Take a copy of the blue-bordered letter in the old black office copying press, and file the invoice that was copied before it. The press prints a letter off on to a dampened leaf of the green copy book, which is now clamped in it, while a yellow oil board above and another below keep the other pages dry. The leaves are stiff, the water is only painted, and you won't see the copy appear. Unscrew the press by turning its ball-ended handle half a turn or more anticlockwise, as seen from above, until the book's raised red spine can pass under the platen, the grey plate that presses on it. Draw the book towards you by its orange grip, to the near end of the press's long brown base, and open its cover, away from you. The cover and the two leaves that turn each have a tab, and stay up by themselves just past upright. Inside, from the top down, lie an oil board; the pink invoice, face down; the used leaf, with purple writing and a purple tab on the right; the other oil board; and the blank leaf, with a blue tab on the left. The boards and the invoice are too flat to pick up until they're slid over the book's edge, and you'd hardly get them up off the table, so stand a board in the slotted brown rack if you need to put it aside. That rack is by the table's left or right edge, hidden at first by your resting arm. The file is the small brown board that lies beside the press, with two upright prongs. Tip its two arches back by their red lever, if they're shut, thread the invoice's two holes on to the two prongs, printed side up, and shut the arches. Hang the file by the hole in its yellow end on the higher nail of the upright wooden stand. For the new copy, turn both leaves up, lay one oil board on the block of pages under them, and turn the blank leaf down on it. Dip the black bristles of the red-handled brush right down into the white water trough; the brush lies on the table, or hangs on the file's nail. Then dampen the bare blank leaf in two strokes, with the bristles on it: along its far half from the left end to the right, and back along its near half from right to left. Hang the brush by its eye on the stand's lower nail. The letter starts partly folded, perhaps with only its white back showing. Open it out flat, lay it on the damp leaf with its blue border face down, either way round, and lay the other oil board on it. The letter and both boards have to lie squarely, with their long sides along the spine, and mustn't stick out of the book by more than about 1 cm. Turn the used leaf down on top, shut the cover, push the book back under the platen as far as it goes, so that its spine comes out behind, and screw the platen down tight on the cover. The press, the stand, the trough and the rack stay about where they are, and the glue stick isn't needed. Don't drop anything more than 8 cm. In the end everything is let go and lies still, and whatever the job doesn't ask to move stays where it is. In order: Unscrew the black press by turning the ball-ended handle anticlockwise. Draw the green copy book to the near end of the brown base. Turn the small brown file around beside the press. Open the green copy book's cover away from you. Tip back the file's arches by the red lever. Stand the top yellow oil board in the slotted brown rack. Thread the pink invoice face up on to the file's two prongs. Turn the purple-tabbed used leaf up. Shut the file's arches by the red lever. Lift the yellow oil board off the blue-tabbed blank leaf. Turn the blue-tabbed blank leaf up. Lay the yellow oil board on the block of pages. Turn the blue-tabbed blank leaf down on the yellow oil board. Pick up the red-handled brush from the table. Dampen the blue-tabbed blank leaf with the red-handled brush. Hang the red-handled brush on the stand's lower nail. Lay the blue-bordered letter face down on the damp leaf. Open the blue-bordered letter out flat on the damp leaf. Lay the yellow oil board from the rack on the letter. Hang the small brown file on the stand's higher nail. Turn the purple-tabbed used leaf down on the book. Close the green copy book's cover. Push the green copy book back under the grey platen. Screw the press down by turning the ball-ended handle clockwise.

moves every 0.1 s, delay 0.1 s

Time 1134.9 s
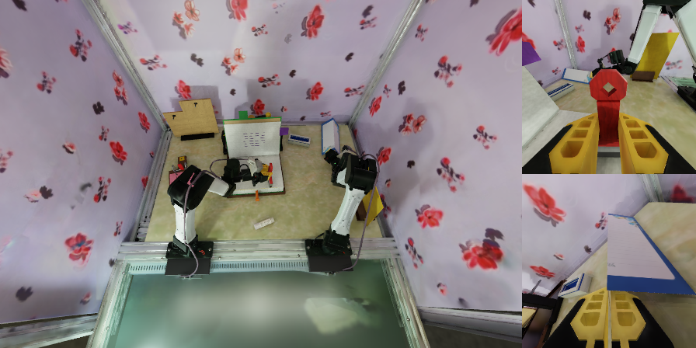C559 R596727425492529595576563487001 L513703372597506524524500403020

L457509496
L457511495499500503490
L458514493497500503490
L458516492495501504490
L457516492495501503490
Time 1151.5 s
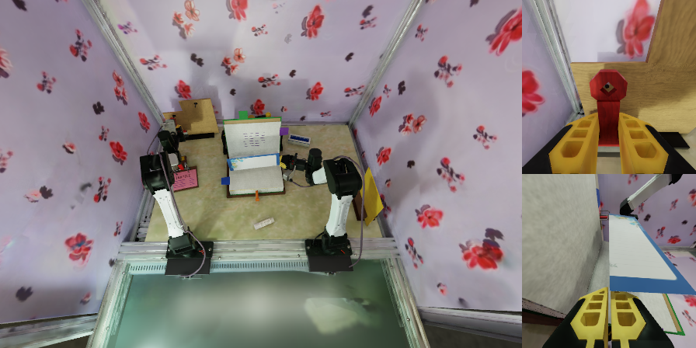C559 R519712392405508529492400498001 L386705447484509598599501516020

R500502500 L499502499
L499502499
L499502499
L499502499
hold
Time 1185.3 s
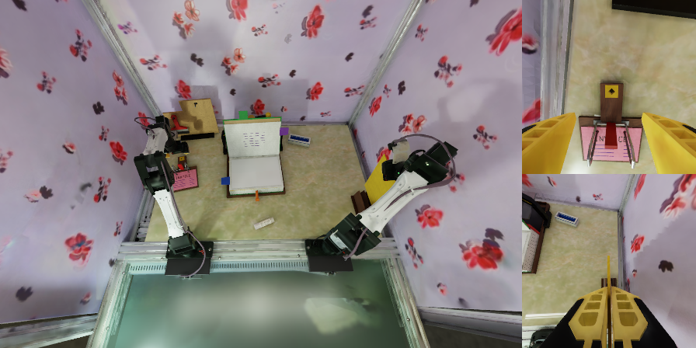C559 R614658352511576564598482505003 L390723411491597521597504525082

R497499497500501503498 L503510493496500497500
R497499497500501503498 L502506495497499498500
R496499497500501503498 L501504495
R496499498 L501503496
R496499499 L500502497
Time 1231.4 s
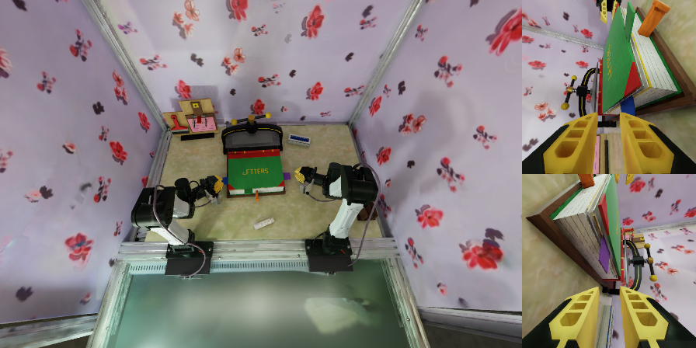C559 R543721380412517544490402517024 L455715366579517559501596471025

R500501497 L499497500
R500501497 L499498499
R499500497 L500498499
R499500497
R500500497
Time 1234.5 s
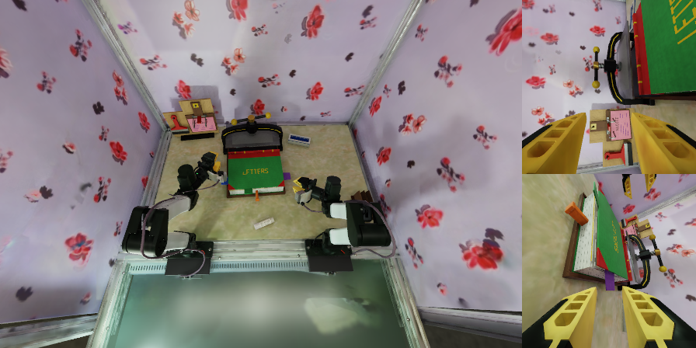C559 R538716360421527555501411546032 L453691385551511585499599487054

R493503496482523505500 L493477522502485504500
R492504497481525507500 L492488513501490504500
R490503498480527509500 L494495508500494503500
R492502501480529511500 L498493506501497502500
R494501506480531512500 L500490505
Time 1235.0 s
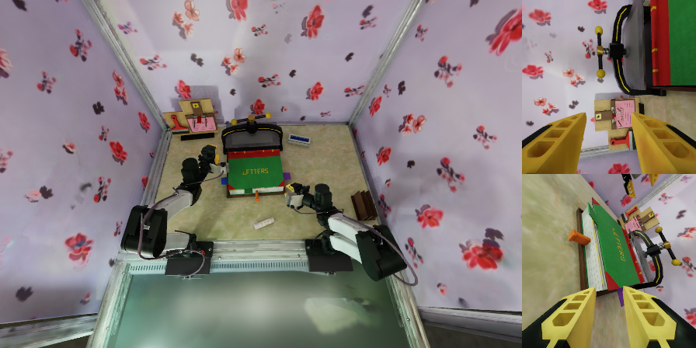C559 R527714352427533559516423562033 L451687390538513592497599487054

R495500508482532512500 L501489505
R495497510484533513505 L502489505
R494491512486534514505 L502489505503500502500
R491487514488535514500 L502488505503500502500
R488484516490535515500 L502488505503500502500
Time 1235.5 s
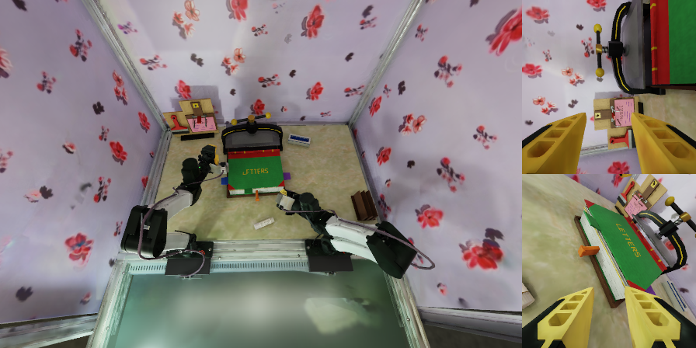C559 R519717346437542565539445574037 L450687391537513592497599487054

R486485515492536515500 L502488505503500501500
R485487514494537515500 L503488505503500501500
R482489512496538515500 L502488505503500501500
R480490510498539516500 L502488505503500501500
R480493509501539517500 L503488505503500501500
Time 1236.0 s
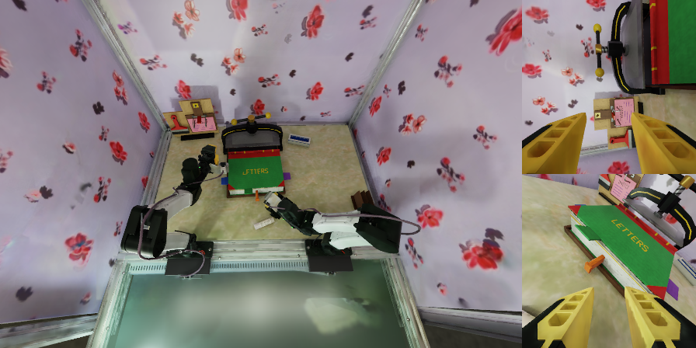C559 R508718344453548574564461566037 L450687391537513592497599487054

R480497509504539517500 L502488505503500501500
R482502511506539518500 L502488505503500501500
R485502512507536517500 L503488505503500501500
R493498512508530515500 L503488505503500501500
R498497514507527514500 L503488505503500501500
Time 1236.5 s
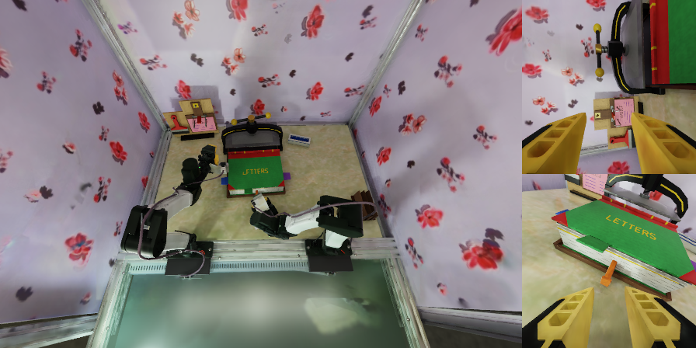C559 R497723344472547584586473544037 L450687391537513592497599487054

R499498515507524512500 L503488505503501501500
R498500515506522510500 L503488505503501501500
R500499512506517507500 L503489504
R503497513506516506500 L503492503
R505497514506515505500 L502492503
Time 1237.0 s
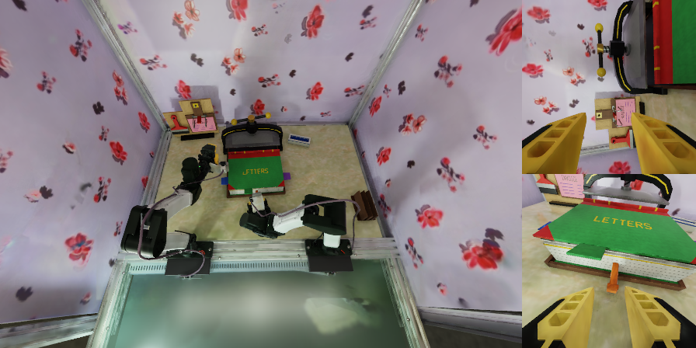C559 R493725347485545588597488522037 L450686391537513592497599488054

R503497516505514505500 L503492503
R504497517505514504500 L503492503
R504498518505514504500 L502492503
R504498515505512502500 L502492503
R505497511506510500500 L503492503
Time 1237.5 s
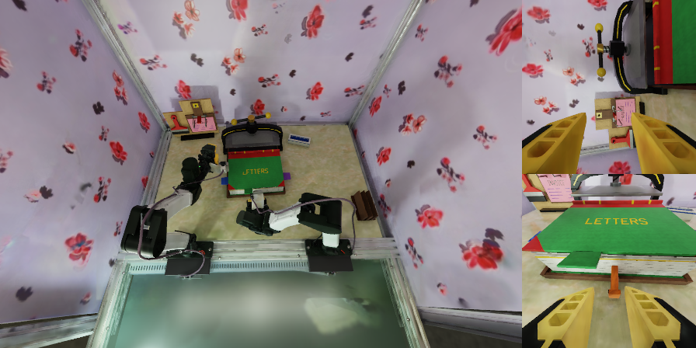C559 R493725350490546588599497512037 L450686391537513592497599488054

R505496509506508499500 L503492503
R504496509507507498500 L503492503
R504496509507506497500 L503492503
R503495509507506497500 L503492503
R503495509507506497500 L502493503
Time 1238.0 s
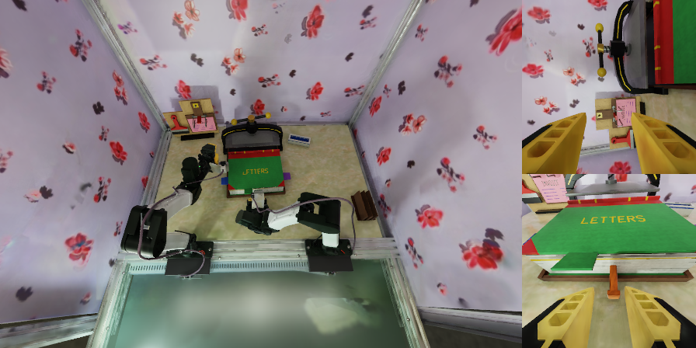C559 R493726350492547588600499510037 L451686391537512592497599488054

R503495509507506497500 L502497501
R504495509507506497500
R503495509507505497500
R503495509508505497500
R503495509508505497500
R504496509507505496500
R504496509507505497500
R504496509507505497500
R504496509507505497500
R504496509507505497500
R504496509507505496500
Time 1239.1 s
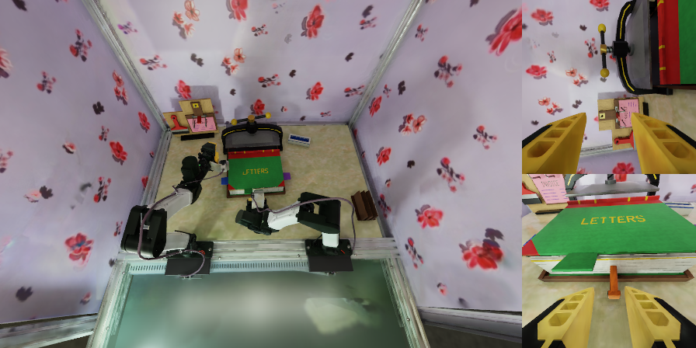C559 R493726350492547588600500509037 L451684392537511592496599490054

R503494508507505497500
R502492506507504498500
R502492505506503499500
R502493505505503499500
R501494504505503499500
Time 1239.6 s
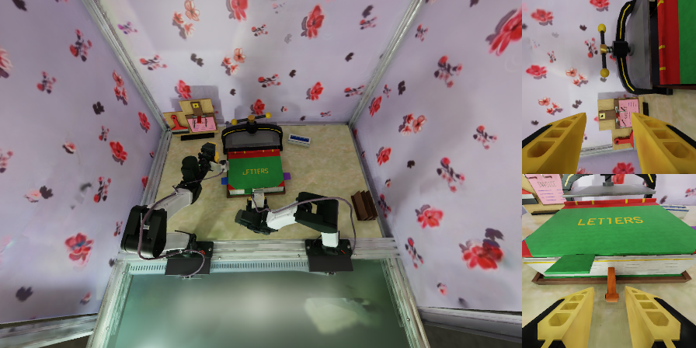C559 R493726351495545589600498507037 L451684392537511592496599490054

R501494504505503499500
R501494504505503499500
R501494504505503499500
R501494504505503499500
R501495504504502499500
R501495503504502499500
R501496503503502499500
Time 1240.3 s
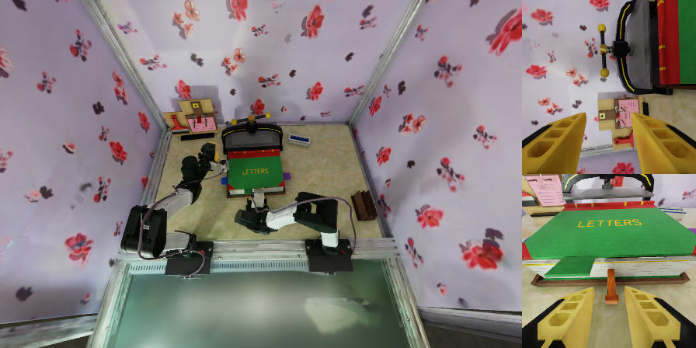C559 R494725352496544590600498506037 L451684392537511592496599490054

R501496503503502499500
R503508511504501498500
R507520520504501496500
R507519518504500496500
R499506517504500500500
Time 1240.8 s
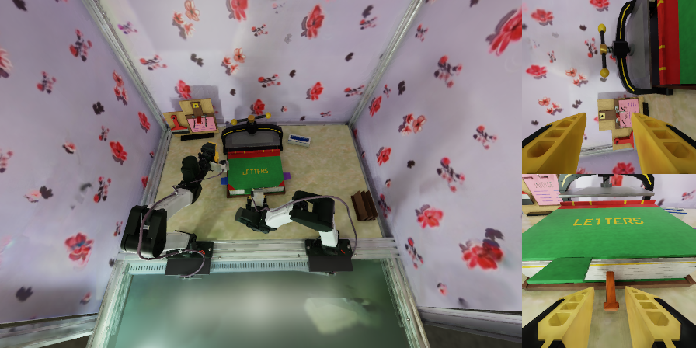C559 R495729355498543590600495504037 L451684392537511592496599490054

R486490517504499505500
R484488518504499506500
R487491519503499505500
R491494518502499503500
R492495520502499503500
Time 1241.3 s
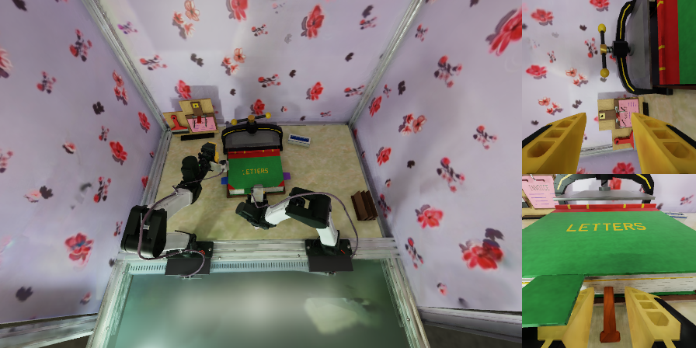C559 R494729361498540592600495504037 L451684392537511592496599490054

R493494528503500505500
R494492533504502505500
R495492539505502505500
R494491542506502505500
R494491548507501505500
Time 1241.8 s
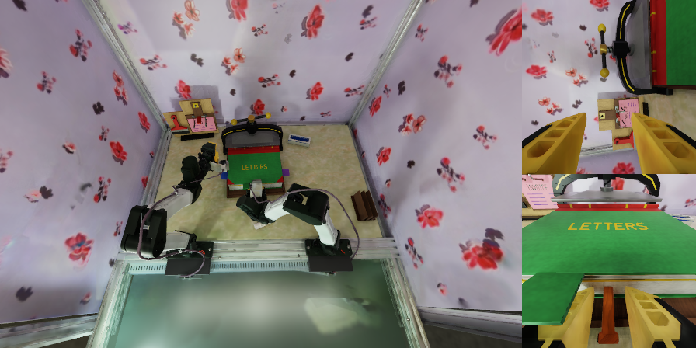C559 R492729368498539592600495505037 L451684392537511592496599490054

R494490551508501505500
R494490553508500504500
R494489554508500504500
R493488553509499504500
R493488553509499504500
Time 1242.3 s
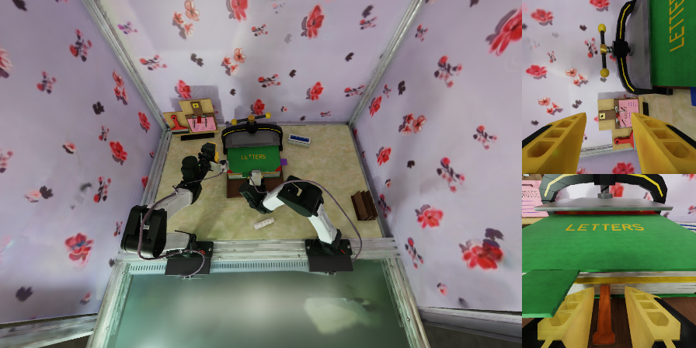C559 R491729385500534594600494502037 L451684392537511592496599490054

R493488553508498504500
R493488553508498504500
R494491552505498503500
R496496551503498501500
R496496546
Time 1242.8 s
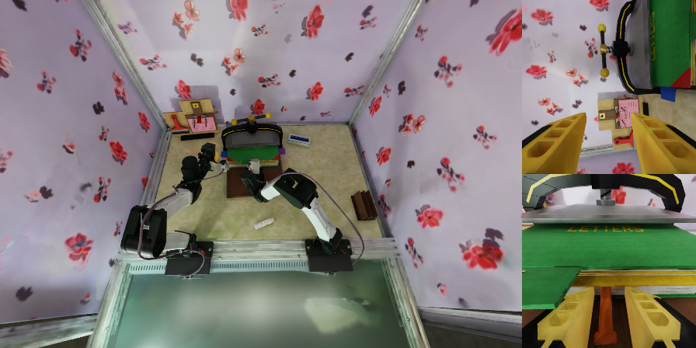C559 R490729402500530595600494502037 L451684392537511592496599490054

R497497542
R497498535
R498499531
R499499522
R500500500500500500500
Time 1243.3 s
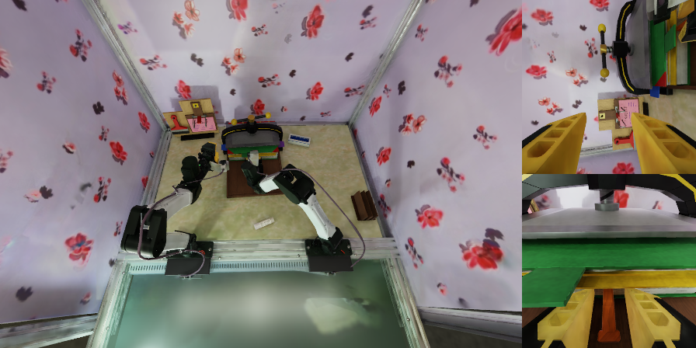C559 R489729413500530596600494502037 L451684392537511592496599490054

R500500500
R501498496
R501499495
R502492482502500502500
R501484470504500504500
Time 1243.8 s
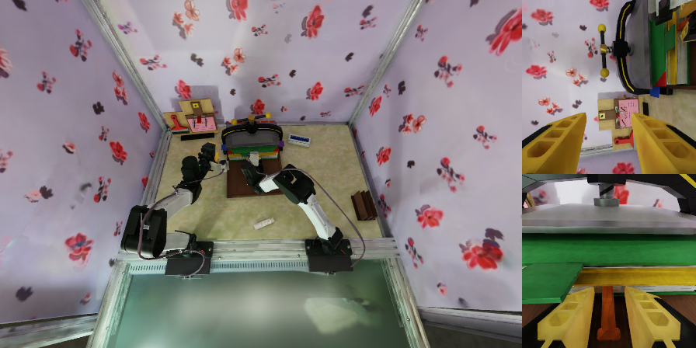C559 R490731412501531595600492502037 L451684392537511592496599490054

R502479475506501505500
R496472477507497504488
R495469483508494504488
R504463493509495506485
R512458502511496507491
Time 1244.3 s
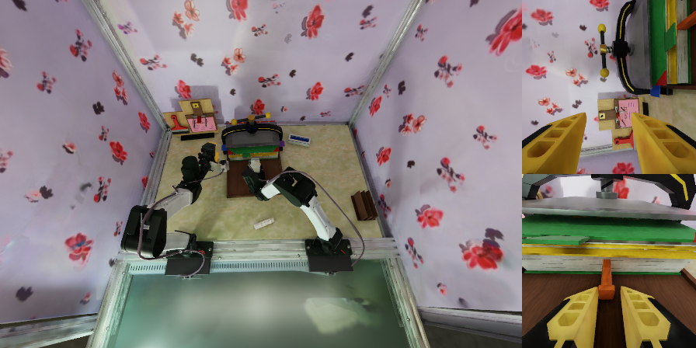C559 R491732403498531595599491505025 L451684392537511592496599490054

R506462508511497508494
R505464514511500507500
R503464516511502507500
R502464519511502507500
R502464519511502507500
R502464518511502507500
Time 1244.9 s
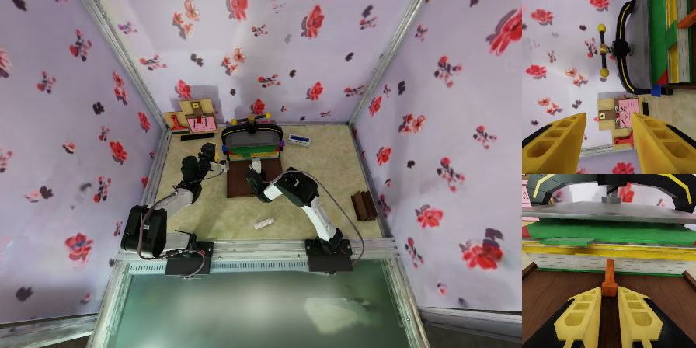C559 R491731402492530595599492511019 L451684392537511592496599490054

R504467517509503507500
R505470516508504507500
R506472516507505507500
R506472516507505507500
R506472516507505507500
R506472516507505507500
R506472516507505507500
R506472516508505506500
R506472516507505506500
R506472516507505507500
R506472516507505507500
R506472516507505507510
R506472516507505506510
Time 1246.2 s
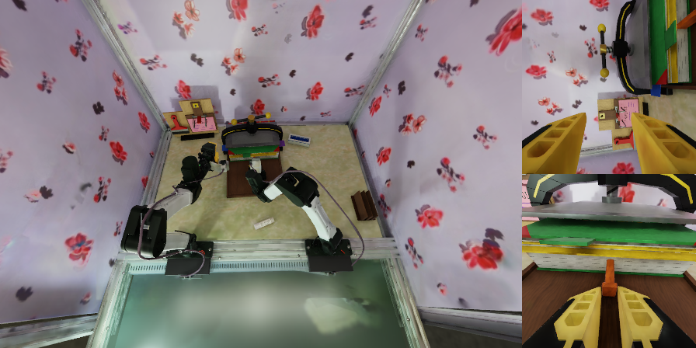C559 R491731402492530595599492511021 L451684392537511592496599489054

R505473514507505506506
R503477509507503505500
R503477508506503505500
R502477508506503505500
R502477508506503505500
R503477508506503505500
R503477508506503505500
R502477508506503505500
R502477508506503505500
R502477508506503505500
R503477508506503505500
R503477508506503505500
R502478508506503505500
R502477508506503505500
R502477508506503505500
R502477508506503505500
R502477508506503505500
R502477508506503505500
R502478507506503505500
R502481506505503505500
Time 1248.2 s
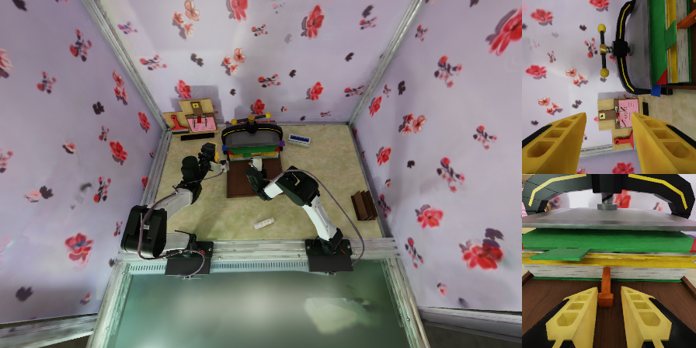C559 R492728405494528596599494509028 L451684392537511592496599489054

R502484504504502504500
R502484504504502504500
R501483504504502504500
R500482505504502504500
R499480506504502504500
R498480506504502503500
R498484503503501503500
R498489501
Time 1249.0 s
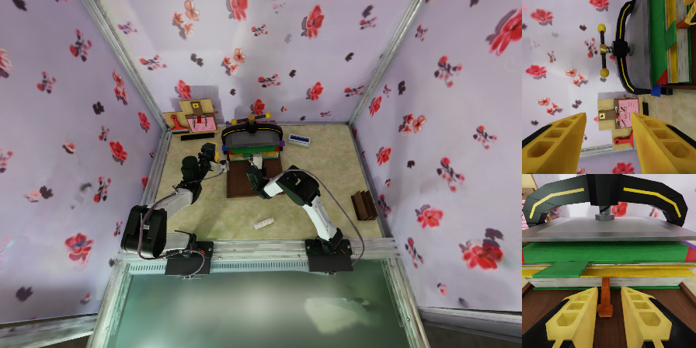C559 R492725407496525597600496506028 L451684392537511592496599489054

R496494498
R493497496
R492498495500497500500
R492498495500497500500
R492498495500497501500
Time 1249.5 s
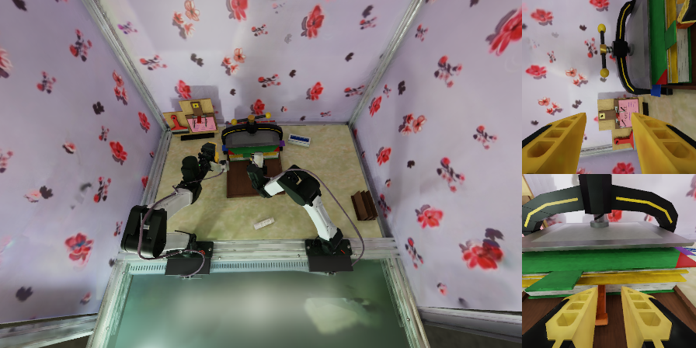C559 R493723408498524597600497503028 L451684392537511592496599489054

R491498495500496501500
R491498495500496500500
R491499495499496500500
R491499495499496500500
R491499495499496500500
R491499495499496500500
R491499495499496500500
R491499495499496500500
R491500495499496500500
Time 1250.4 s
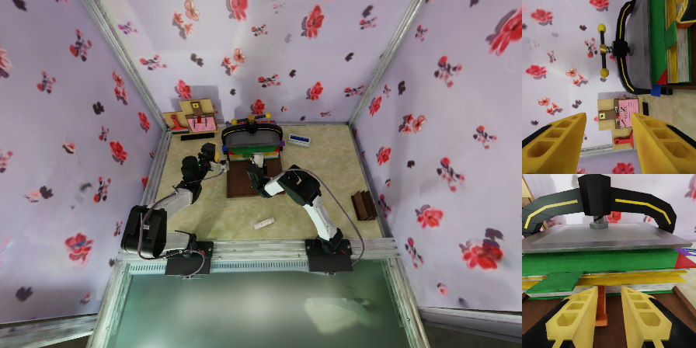C559 R493722408498523597600497503028 L451684392537511592496599489054

R493501496499497500500
R495503497499497500500
R495504497499497499500
R495504497499497499500
R495504497499497499500
R495504497499497499500
R495504497499497499500
R495503497499497500500
R495503497
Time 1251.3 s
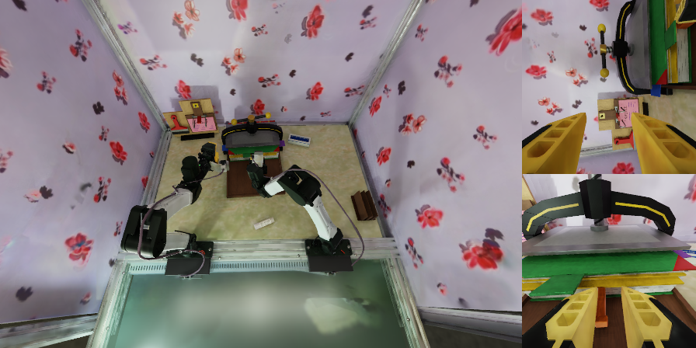C559 R493722408498523597600497503028 L451684392537511592496599489054

R496503497
R497503497
R497503497
R497503497
R495510501498498498500
R493516504497497497500
R493517508497497496493
R495520509496497495493
R499525509495497494500
R500530507494498492500
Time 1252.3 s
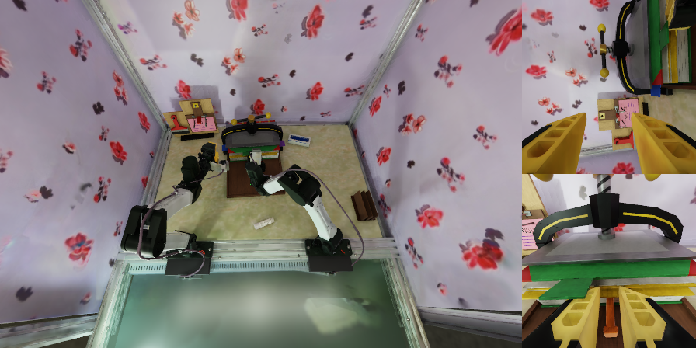C559 R490718410494520598600499506022 L451684392537511592496599489054

R502533508494499492500
R504532510494500493500
R505531510494500494500
R506530511494500494500
R505529508495500495500
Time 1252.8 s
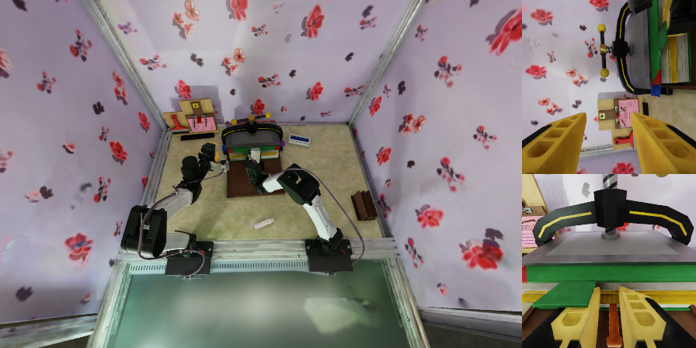C559 R488719412493521597600497508022 L451684392537511592496599489054

R505527506495500495500
R505521502497502498500
R505515500498503501500
R505515500498503501500
R504516500498503501500
R505516501498503501500
R506516501498503501500
R506516501498503500500
R506516501498503500500
R506516501498503500500
R506516501498503500500
R506516501498503500500
R505516501498503500500
R504515500498502500500
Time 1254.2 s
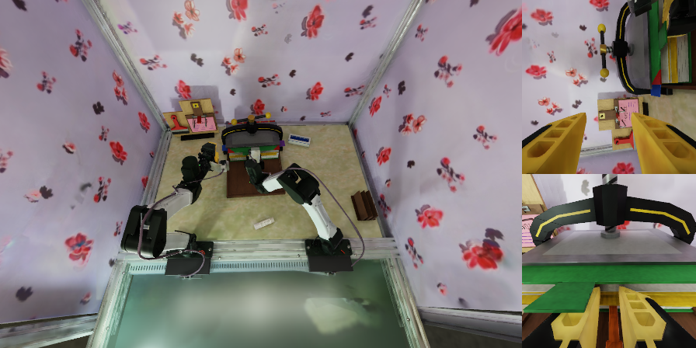C559 R489720413493522597600498508022 L451684392537511592496599489054

R504512500
R504511500
R503511500498501498500
R503511500498501498500
R504511500498501498500
R504511500498501498500
R504512500498501498500
R503511500498501498500
R503511500498501498500
R503511500498501498500
R504511500498501498500
R504511500498501498500
R503511500498501498500
R503511500498501498500
R503511491
R502511482499500498500
R505511476
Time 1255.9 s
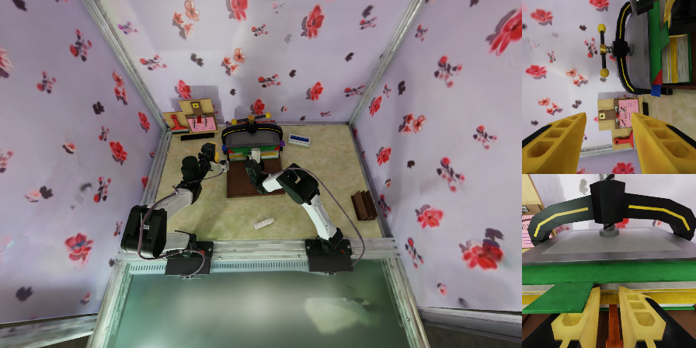C559 R489720413493522597600500507022 L451684392537511592496599489054

R507510473
R508509472497500497500
R508502474498500497500
R506499483499501499500
R504499491500501499500
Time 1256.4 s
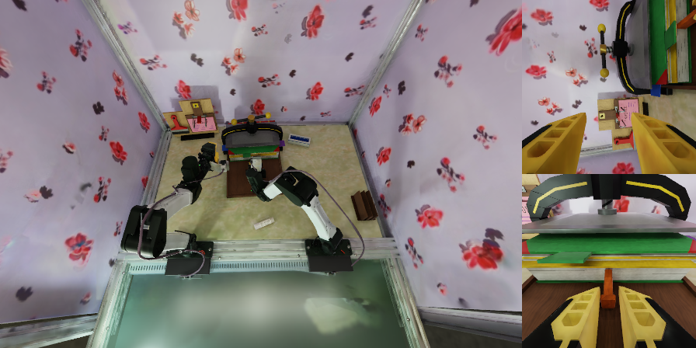C559 R491728404494525597600496508022 L451684392537511592496599489054

R503494504500501498500
R502492511500500497500
R500492515500499496500
R499493516499498496500
R500498514498498495500
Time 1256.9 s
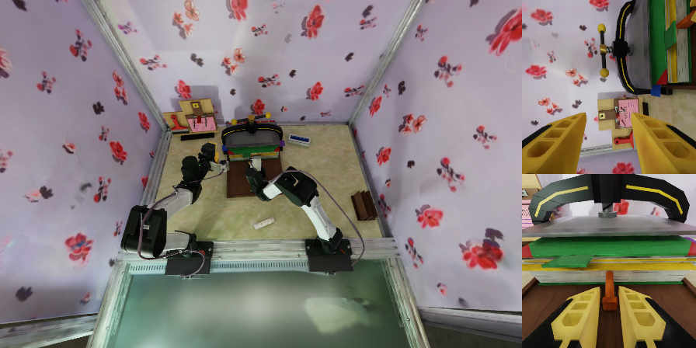C559 R490726406494524597600497506022 L451684392537511592496599489054

R499504509497497495500
R497506504497496495500
R497508501497496495500
R499503498498498497500
R501496496500500500500
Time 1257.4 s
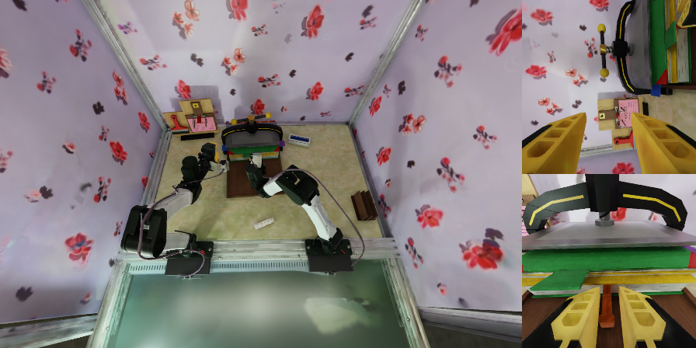C559 R491724409496523597600497505022 L451684392537511592496599489055

R501497496
R501497496
R502497497
R502497497
R502497497
R503497498
R503497498
R502496498
R501496498
R501496498
R501496499
R501495499
R501496499
R501496499
R501495499
R501496499
R501496498
R501495498
R501496499
R502496499
R501496499
R501496498
R501495498
R501496499
R501496499
R501502500499500499500
R502507502498500498500
R501510502
R500509504
R499509507
R499509509
R498509512
R498511512497499498500
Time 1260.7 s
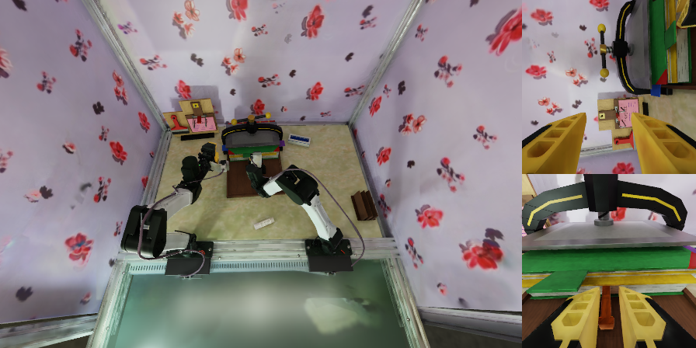C559 R491724410496523597600498505022 L451684392537511592496599489055

R497512511497499497500
R497513508497498497500
R497514506497498497500
R498514505496497497500
R498512504497498497500
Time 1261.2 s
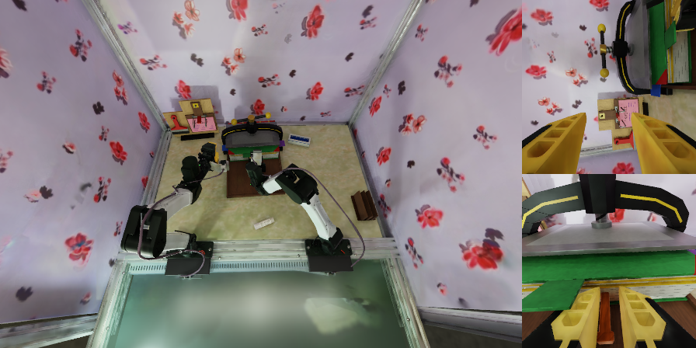C559 R491724412497522597600498503022 L451684392537511592496599489055

R498512504497498497500
R498512504497498497500
R498512504497498497500
R498512503497498497500
R498512503497498497500
R497512503497498497500
R497512503497497497500
R497512503497497497500
R497512503497497497500
R498512503497498497500
R498512503497498497500
R498511502497498497500
R499511502497498497500
R499511502497498497500
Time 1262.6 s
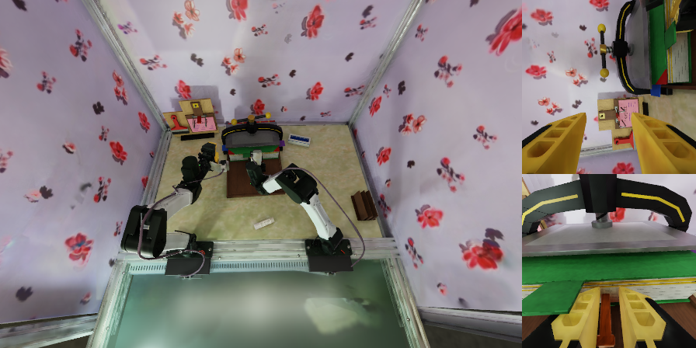C559 R491724413497523597600498504022 L451684392537511592496599489055

R499511502497499497500
R499511502497499497500
R499510502497499497500
R499510501497499497500
R500510501497499497500
R500510501497499497500
R499510501497498497500
R499510501497498497500
R500510501497499497500
R500510501497499497500
R500510501497499497500
R498508494499499499508
R496506486500498501508
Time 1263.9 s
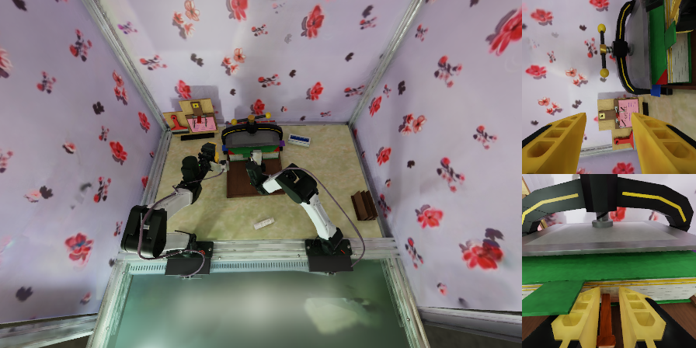C559 R491724413497523597600498504023 L451684392537511592496599489055

R495504484500498501515
R497500484501498502511
R495494489502499503506
R496491493503500503500
R498488488503500503500
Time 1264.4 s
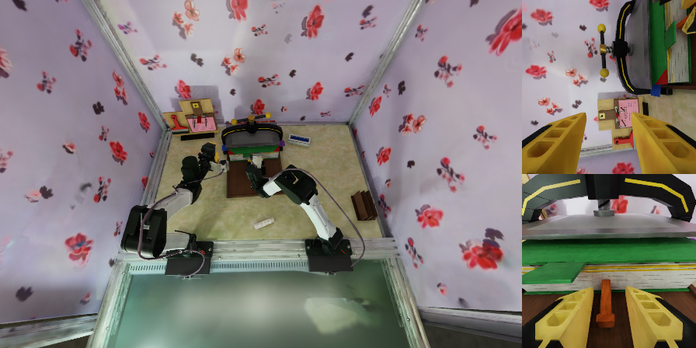C559 R491728409495525597600497506040 L451684392537511592496599489055

R500488479503500503500
R501488472503501503500
R500480471504501504500
R500472473506502506500
R502469474506503507500
